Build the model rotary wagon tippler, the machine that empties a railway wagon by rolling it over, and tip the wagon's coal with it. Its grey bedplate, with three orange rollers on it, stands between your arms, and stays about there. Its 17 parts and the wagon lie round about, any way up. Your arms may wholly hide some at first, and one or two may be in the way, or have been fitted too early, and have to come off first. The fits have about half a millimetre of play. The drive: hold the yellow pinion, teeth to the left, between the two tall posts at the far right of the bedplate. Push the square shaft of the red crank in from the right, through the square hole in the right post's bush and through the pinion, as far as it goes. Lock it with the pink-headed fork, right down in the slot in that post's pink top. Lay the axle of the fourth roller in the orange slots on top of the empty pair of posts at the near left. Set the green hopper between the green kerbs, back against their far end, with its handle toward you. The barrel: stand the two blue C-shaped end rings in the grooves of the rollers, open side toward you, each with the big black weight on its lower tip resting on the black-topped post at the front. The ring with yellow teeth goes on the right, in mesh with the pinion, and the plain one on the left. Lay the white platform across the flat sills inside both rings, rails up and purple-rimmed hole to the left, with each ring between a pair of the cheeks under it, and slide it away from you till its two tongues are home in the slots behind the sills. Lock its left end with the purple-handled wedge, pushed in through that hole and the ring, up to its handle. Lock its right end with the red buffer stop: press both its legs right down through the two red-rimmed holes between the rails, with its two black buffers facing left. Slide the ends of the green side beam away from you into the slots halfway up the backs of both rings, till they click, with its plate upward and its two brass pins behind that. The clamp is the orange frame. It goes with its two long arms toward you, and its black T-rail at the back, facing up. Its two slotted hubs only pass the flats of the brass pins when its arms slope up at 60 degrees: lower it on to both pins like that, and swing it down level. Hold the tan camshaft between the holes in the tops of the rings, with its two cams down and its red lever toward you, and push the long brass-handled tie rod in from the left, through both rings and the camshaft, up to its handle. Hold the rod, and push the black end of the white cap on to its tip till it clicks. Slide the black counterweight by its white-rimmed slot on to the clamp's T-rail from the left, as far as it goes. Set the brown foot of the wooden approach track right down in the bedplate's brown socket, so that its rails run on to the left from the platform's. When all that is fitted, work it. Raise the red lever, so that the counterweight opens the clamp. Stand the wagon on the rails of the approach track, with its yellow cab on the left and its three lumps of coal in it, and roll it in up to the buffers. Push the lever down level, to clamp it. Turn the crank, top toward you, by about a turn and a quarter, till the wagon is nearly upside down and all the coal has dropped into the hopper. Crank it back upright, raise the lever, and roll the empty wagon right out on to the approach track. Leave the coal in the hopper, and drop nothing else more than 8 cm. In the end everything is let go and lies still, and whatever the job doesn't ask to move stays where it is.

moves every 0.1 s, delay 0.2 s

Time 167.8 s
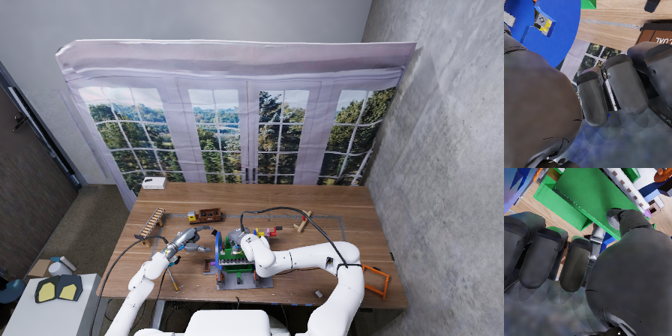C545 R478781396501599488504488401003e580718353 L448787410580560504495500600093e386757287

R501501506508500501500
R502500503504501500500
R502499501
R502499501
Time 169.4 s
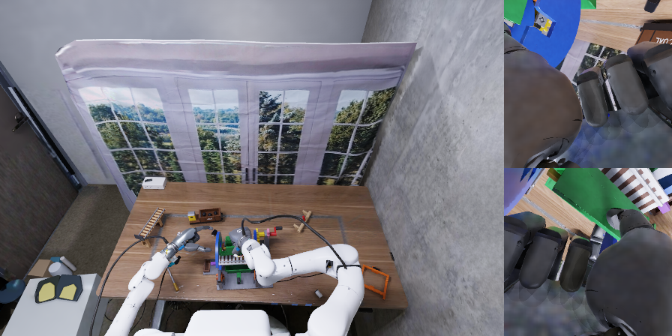C545 R480782399501600502502502400003e580721352 L448787410580560504495500600093e386757287

R499503498504502499500
R499507497502503499500
R500506501
R499503504
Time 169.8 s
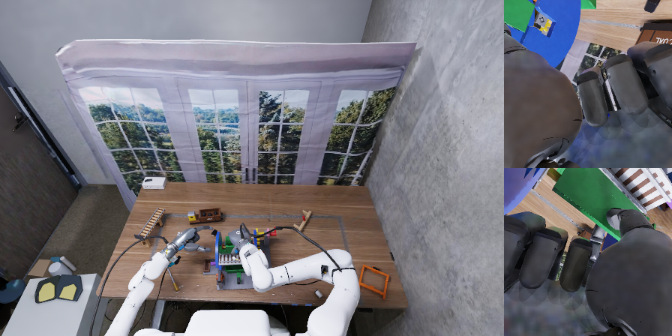C545 R479781400502600510499510400003e577727351 L448787410580560504495500600093e386757287

R500500504e501511493
R500500503e501511494
R501503501
R501502501
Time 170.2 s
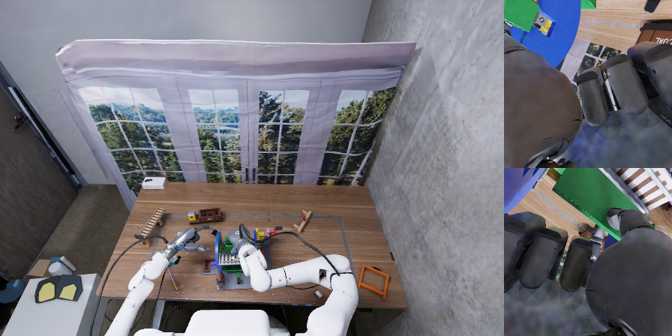C545 R479781400503599510498510401003e576732349 L448787410580560504495500600093e386757287

hold
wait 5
R500500502
R500500504
R500499506
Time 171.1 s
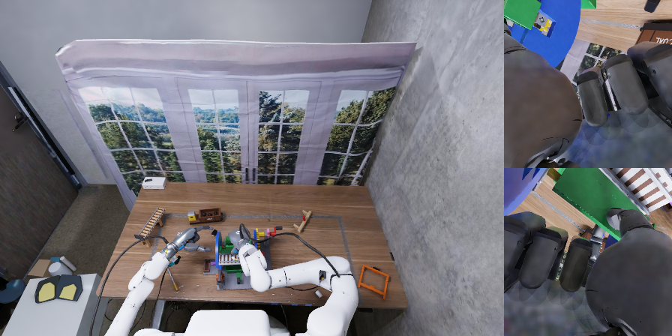C545 R479782401503600509498509400003e576734348 L448787410580560504495500600093e386757287

R500499507e499514492
R500499507e499517490
R501501507
R500500504
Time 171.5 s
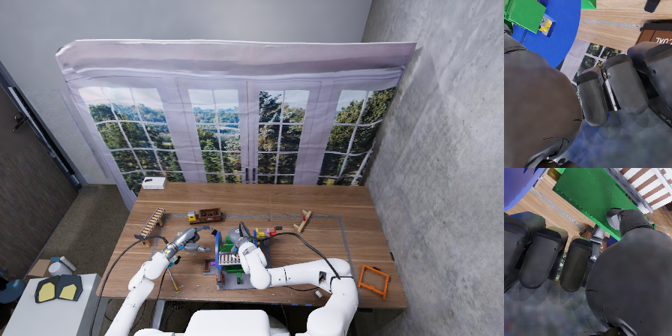C545 R479782403503600509498509400003e576736347 L448787410580560504495500600093e386757287

hold
hold
hold
L504503501
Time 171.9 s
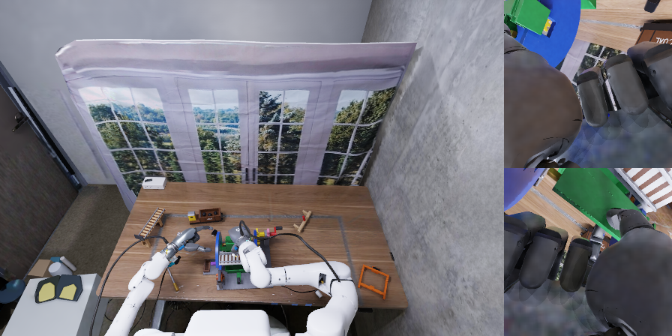C545 R479782404503600509498509400003e576738346 L448787410580560504495500600093e386758287

L508506501
L510508501
Re498512492 L510508502
Re498515490 L510508502
L510508502
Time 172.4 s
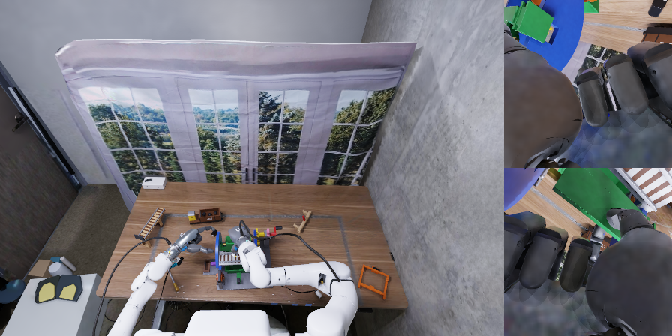C545 R479782404503600509498509400003e576738345 L452789410580560504496500600093e387759288

L509508502
L508507502
Re497513491 L506504502
Re497515490 L505503502
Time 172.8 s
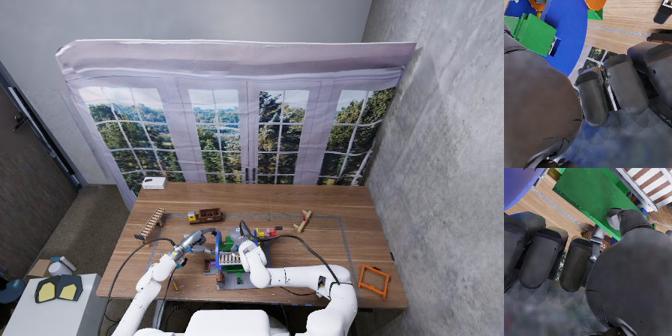C545 R479782404503600509497509400003e576741343 L456793410580560504496500600093e389760288

L505504502
L505505502
L504504502
L502501502
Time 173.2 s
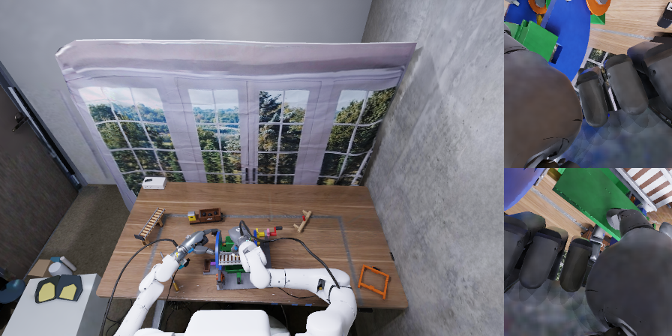C545 R479782404503600509498509400003e575744341 L458794410580560504496500600093e390761289

Re498507495
R500500501e498507495 L499499502500500500488
R500500502 L499499502500500500488
R501500503 L500499502500500500487
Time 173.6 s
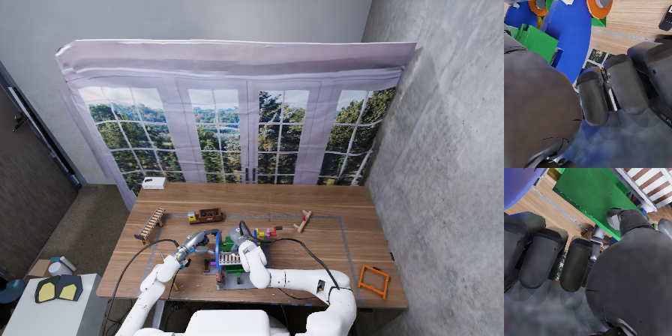C545 R479782404503600509498509400003e575745341 L459795411580560503496500600091e391762289

R501500504 L501499502500500499492
R501500503
L501502499
hold
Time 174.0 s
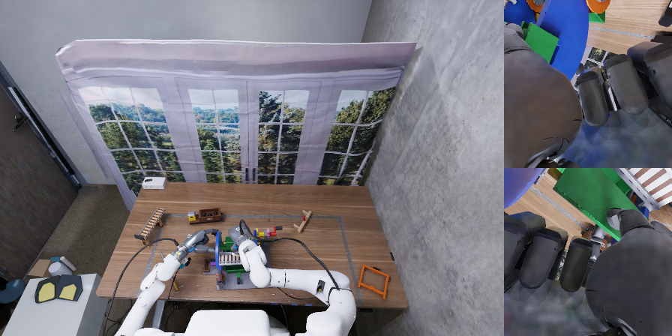C545 R479782405503600509498509400003e575746340 L459794412580560504495500600074e391762290

hold
R500500501501500499521
R500500500501500499521
R500501500500500500512
hold
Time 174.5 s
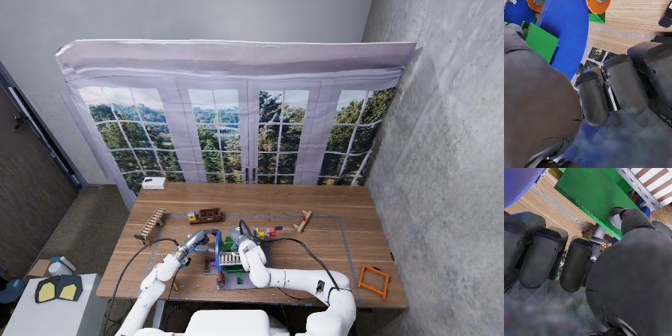C545 R479782405503599510498510401012e575746340 L459794412580559504495500600074e391762290

hold
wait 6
R500483498
R499467496
R514456500502500502540
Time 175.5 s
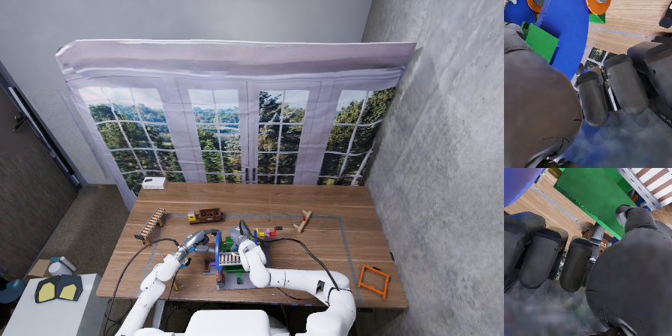C545 R479782405503600509497509400019e575745340 L459795412580559504495500600074e391762290

R530457502501499503540
R543461505500500505540
R544461505501500508538
R541470505501500510523
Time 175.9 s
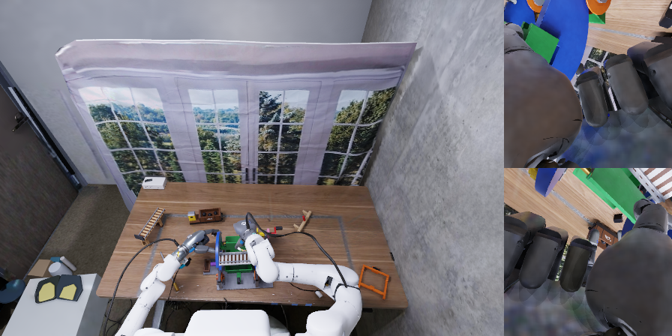C545 R487768404501600508498508400063e583739340 L459795412580559504495500600074e391762290

R536476505500499511508
R534480504500499511500
R537482507500500513500
R538486507499500514500
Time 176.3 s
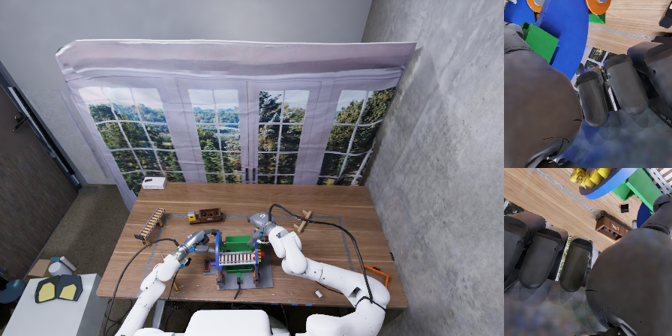C545 R502758406487599507499507400093e600733326 L459795412580559504495500600074e391762290

R534491508499501511500
R533495508499501512500
R533498507498500516500
R536506510497501518500e500517465
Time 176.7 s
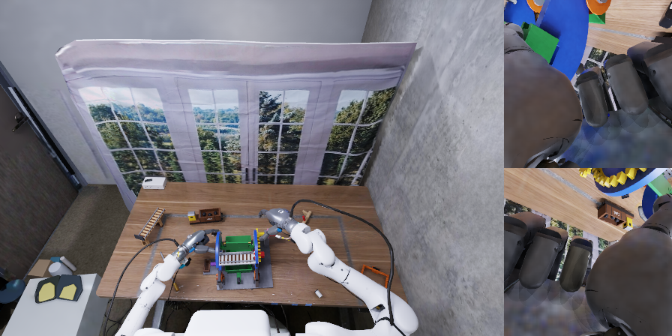C545 R514752407469595505501506400093e611729309 L459795412580559504495500600074e391762290

R533510510497500518500e493529474
R526518508496500519500
R522521509496500518500
R512530508496499518500
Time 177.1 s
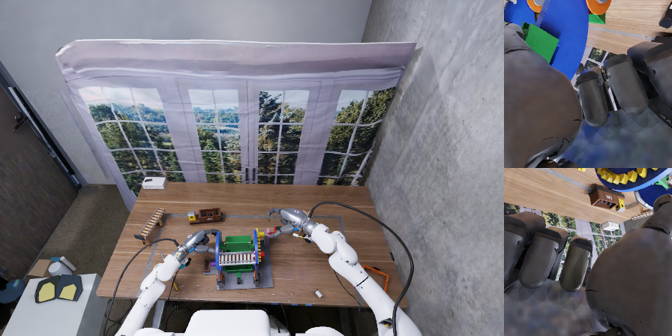C545 R524753410446584502503504400093e611734297 L459795412580559504495500600074e391762290

R504536508497499518500
R501527506497500511500
R495525505498500507500
R488525504500499507500
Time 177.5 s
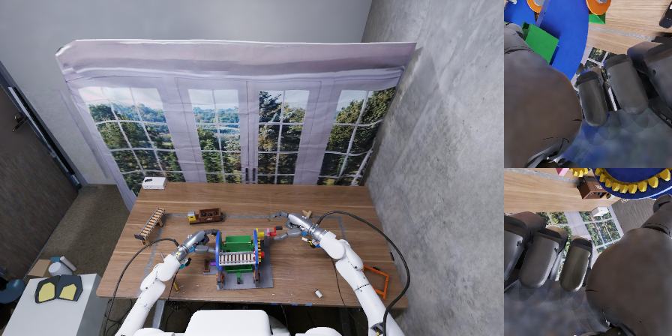C545 R528765413428569497504500400093e605745296 L459795412580559504495500600074e391762290

R485536503498499507500
R483534502499500505500
R482528502500500503500
R483524501
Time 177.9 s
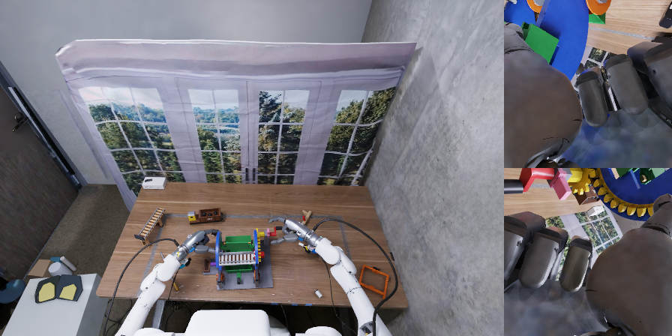C545 R524776414422562496505499400093e599752298 L459795412580559504495500600074e391762290

R487519502499500502500
R488513502
R489509501
R490506500
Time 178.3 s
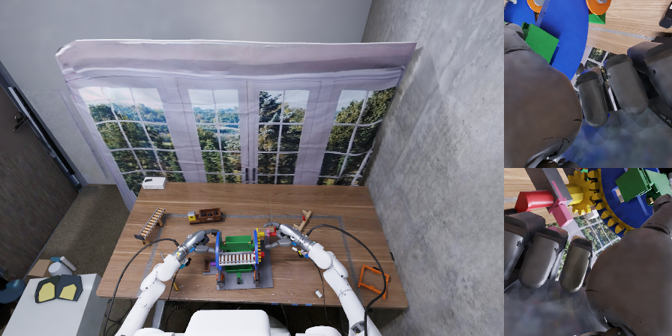C545 R518786414420560495505499400093e594757300 L459795412580559504495500600074e391762290

R492505501
R493504501
R493504501
R493504501
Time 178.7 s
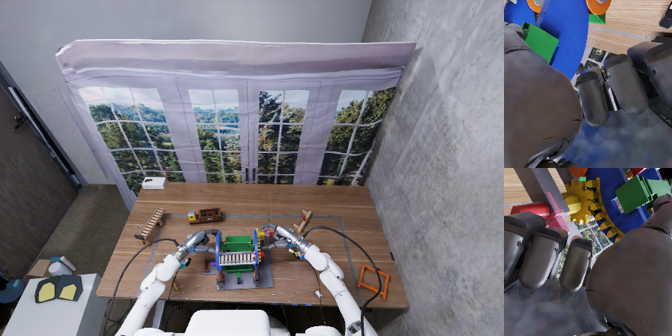C545 R515789414420560495505499400093e592759301 L459795412580559504495500600074e391762290

R494504501
R496502501
R498501501
hold
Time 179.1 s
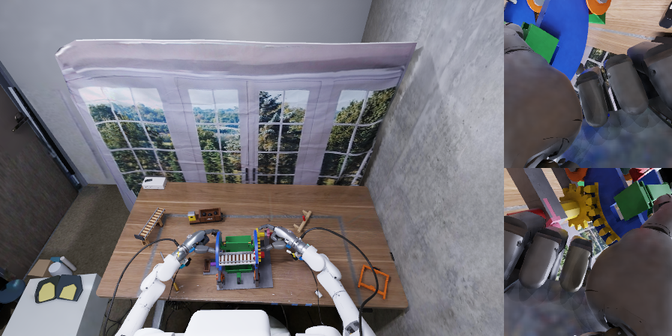C545 R512790414420560495505499400093e591760301 L459795412580559504495500600074e391762290

hold
R499498501
R499498501
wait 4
R496502500
R493505500
R491508500
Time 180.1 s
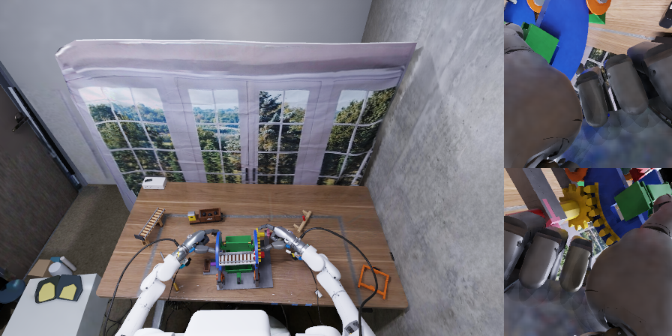C545 R512791414420560495505499400093e590760301 L459795412580559504495500600074e391762290

R492509500
R493508500
R494507500
R495506500
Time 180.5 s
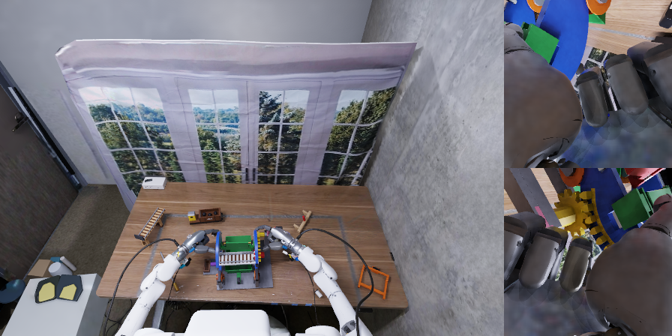C545 R508793414420560495505499400093e588761302 L459795412580559504495500600074e391762290

R498504500
R501502500
R502501501500500500488
R501501501500500500488
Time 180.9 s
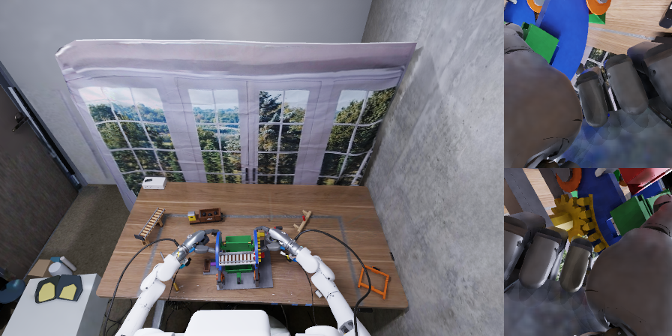C545 R506794414420559495505499400093e587762302 L459795412580559504495500600074e391762290

R500501501500500500486
R499501501500500500492
R499501502500499499489 L500499500500499500493
R499502501500499499493 L500498500500498500493
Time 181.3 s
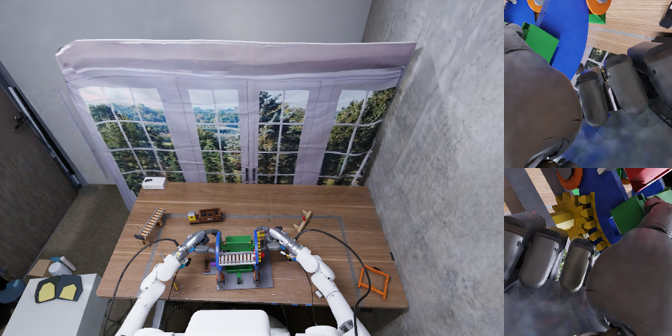C545 R506794414420559496505499400075e587762303 L459795412580559504495500600074e391762290

R498501501500500500490 L500498502500499501490
R498501502500500500493 L500498504500500501492
R498500502500500500488 L501498504501500500488
R498499501500500500488 L501497503501500500488
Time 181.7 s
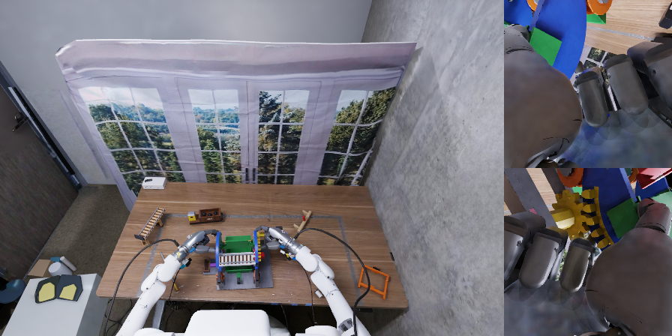C545 R506794415420560495505500400065e587762303 L459794412580560505494500600065e391762289

R499499501500500500488 L501496503501500500488
L501496502
R498499500 L501496502
R498499500 L501496502
R499499500 L501496502
R499498500 L501497502
R498498500 L501497502
R498498500 L501496502
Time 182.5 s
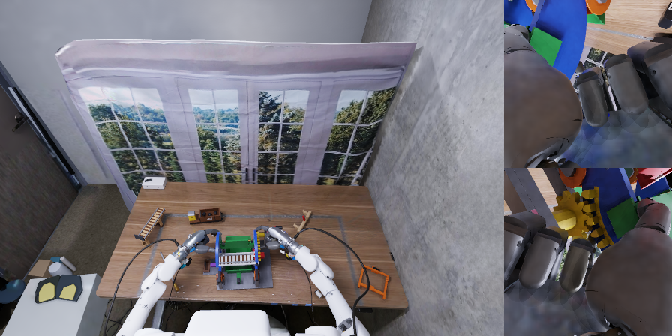C545 R506794416420560495505499400065e586762304 L459795412580560504494500600065e391762290

R498498500 L501497501
R498498500 L501497501
R499498500 L501497501
R499498499 L501497500
R498498499 L501497500
R498498499 L501497500
R499499499 L501497500
R499499499 L501498500
R498499499 L501498500
R498499499 L501498500
R499499499 L500498500
R499499499 L500498500
R498499499 L501498500
R498499499
R499499499
R499499499
R498499499500499500521 L500498500500500500521
R498499499500499500521 L500498500500500500521
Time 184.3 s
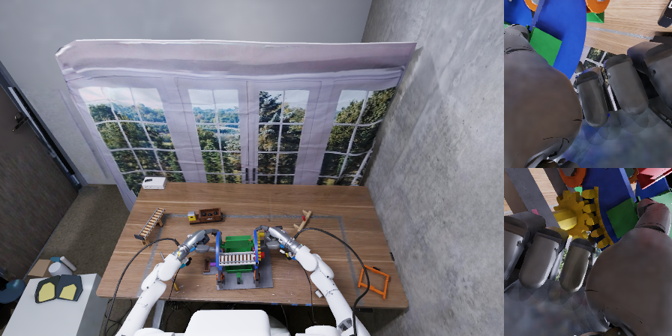C545 R506794416420560496505499400065e586762304 L459795412580560505494500600065e391762290

R499499499500499500513 L500500500500500500514
R502502500 L494508502
R503502501 L495506502
R503502501 L497504501
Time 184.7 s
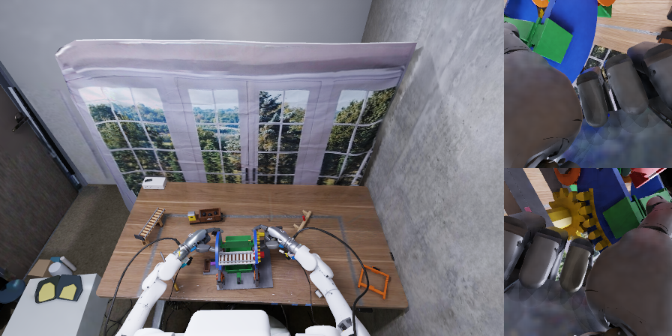C545 R505793415420560495506500400080e586762304 L460793412581559505495499600081e391762290

R502501500 L498502501
L498501501
hold
hold
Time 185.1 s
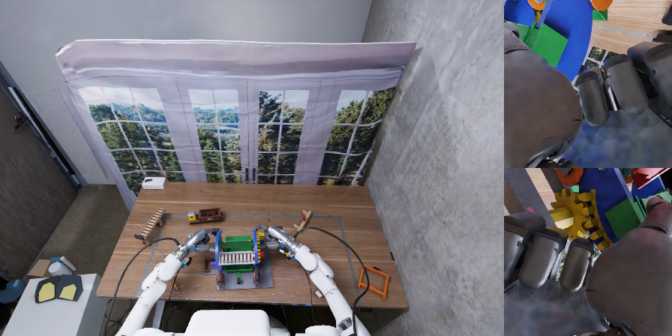C545 R505794416420560495506499400080e587762304 L460794412580560505495500600081e391762290

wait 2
R513491501 L489492499
R526481502 L478484499
R535486499501502498500 L471481498503499503500
R535495492500503497500 L471483497505499505500
R532503489499503496500 L473485496505499505500
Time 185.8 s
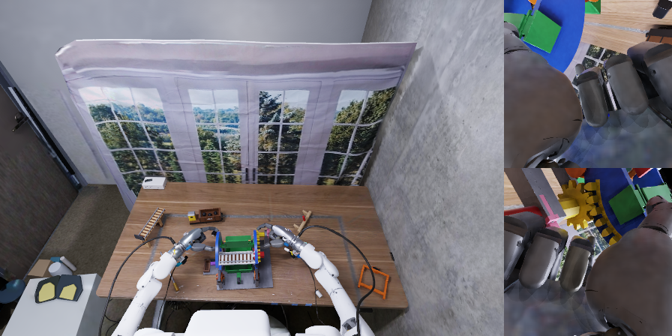C545 R512790416420560495506499400080e590760303 L454790413579560505494499600081e389760289

R532505489499504495460 L473486497506499507460
R533506488499504495460 L472487496507499508460
R534508486499504495478 L471487496508499509474
R534508487499504495494 L471487497508498509491
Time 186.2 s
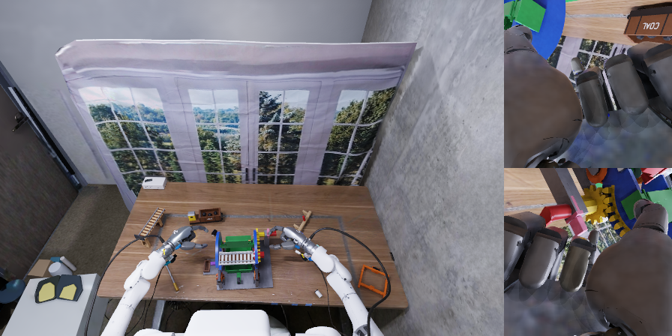C545 R525790412424565498501498400048e597755296 L442784412574567511493491599049e383755285

R533507487499504495500 L472486497508498509500
R534507487499504495500 L472487496507499509500
R534507486499504495500 L472487496507499508500
R534508486499504495500 L471487496508498508500
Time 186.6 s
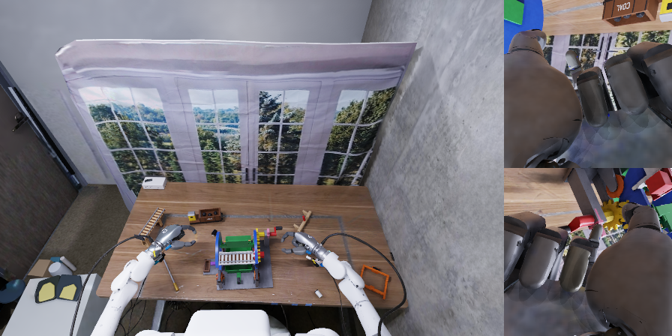C545 R539793407429570501495497400033e603749289 L430779411564574521493479598030e379750281

R534507486499504495500 L470488496508498509500
R534507487499504495500 L470488496507499509500
R534507487499504495500 L470487497507499509500
R535508487499504494500 L470488497508498509500
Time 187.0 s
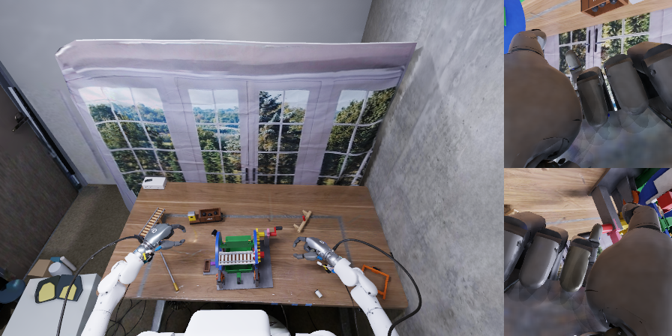C545 R553796402434575504489496401033e607744282 L419774410554579530494468595030e376746278

R537509487499504494500 L483493498505499505500
R537509487499504495500 L494498498
R537509487499504495500 L501501498
R536509487499504494500
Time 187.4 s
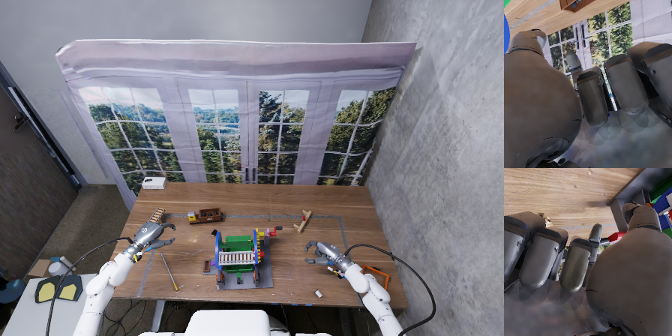C545 R566798397440580507484496401033e610739276 L409770409545581538496460591030e374743276

R536508487499504494500
R536507486499504495500
R537507487499505495500
R537508487499505494500
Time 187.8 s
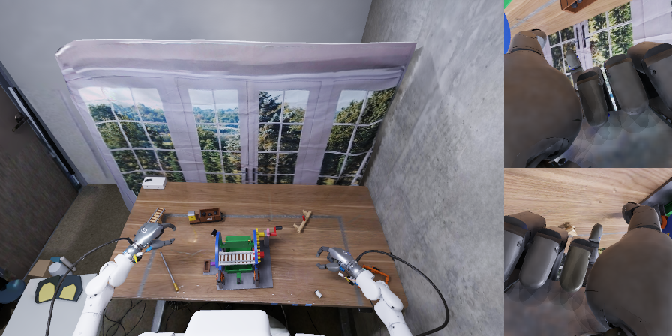C545 R580801392447585508478496402033e611735272 L409770409545581537496460592030e374743276

R536509486499504495500
R536508487499504495500
R537508487499505495500
R536507487499505495500
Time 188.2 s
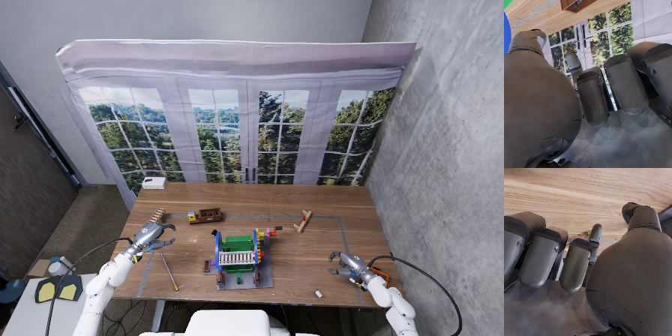C545 R594804387454588510473497404033e611733268 L410770409545581537496460592030e374743275

R536508487499505495500
R537507487499504495500
R536508486499504495500
R537508487499505494500
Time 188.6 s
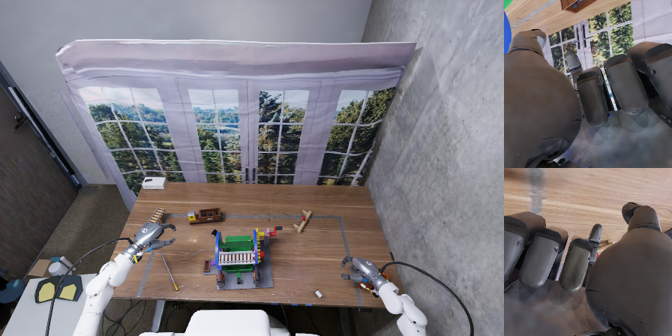C545 R608807383461592511467497406033e611731265 L410770409545581537496460592030e374743275

R536508486499505495500
R533507487499504495500
R523505491500503497500
R518503493500502498500
